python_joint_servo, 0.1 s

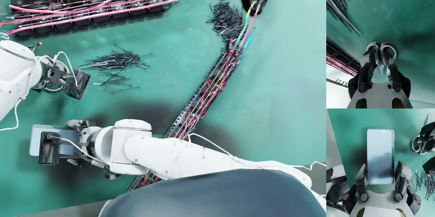R joints -60 -90 27 -90 -73 -12 60, 299 212 79, 20 63 -75, 97 -23 7, 81. L joints 8 -52 20 -70 92 -44 0, 492 253 16, 17 -11 -98, -82 54 -20, 23. Camera 196 6 1028, 15 -3 -99, -17 -99 0
right.servo_j([-1.055, -1.571, 0.479, -1.577, -1.278, -0.213, 1.052])
right.gripper.move(0.081)
left.servo_j([0.141, -0.911, 0.343, -1.218, 1.602, -0.773, -0.002])
left.gripper.move(0.023)

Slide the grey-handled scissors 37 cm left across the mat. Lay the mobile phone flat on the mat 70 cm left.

right.servo_j([-0.971, -1.782, 0.442, -1.289, -1.299, -0.228, 0.974])
right.gripper.move(0.040)
left.servo_j([0.134, -0.911, 0.348, -1.221, 1.610, -0.768, 0.001])
left.gripper.move(0.034)
